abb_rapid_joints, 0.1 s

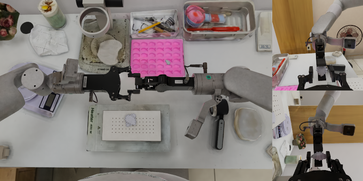R joints 73 60 -110 -105 -40 -32 -37, 320 0 247, 1 100 0, 0 0 100, 34. L joints -63 61 98 -103 -69 -28 -43, 321 19 247, -1 -100 0, -100 1 0, 37. Camera 146 -9 878, 24 4 -97, 0 -100 -4
T_ROB_R: MoveAbsJ [73.1,60.0,-109.6,-104.9,-40.4,-32.1,-36.9], vmax, fine, tool0;
T_ROB_R: g_MoveTo 34.3;
T_ROB_L: MoveAbsJ [-63.0,61.2,98.4,-102.7,-68.5,-28.0,-43.5], vmax, fine, tool0;
T_ROB_L: g_MoveTo 37.2;

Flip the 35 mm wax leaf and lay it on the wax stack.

T_ROB_R: g_MoveTo 27.7;
T_ROB_L: MoveAbsJ [-62.9,61.1,98.4,-102.6,-68.5,-28.2,-43.5], vmax, fine, tool0;
T_ROB_L: g_MoveTo 25.1;
